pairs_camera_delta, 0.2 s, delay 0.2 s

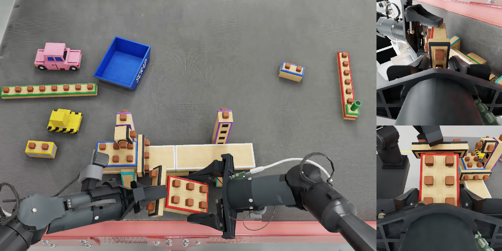R 15 148 727, -87 18 45, 3 -90 43, 63. L -67 133 683, 81 -6 59, -54 32 78, 31. Camera 840, 3 -46 -88

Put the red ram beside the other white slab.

R: position x=-5 y=-6 z=-11 rotation rx=-0.7 ry=-2.5 rz=+1.8 grip=-40 | L: position x=+10 y=+11 z=+2 rotation rx=-2.1 ry=+2.3 rz=+2.0 grip=-31
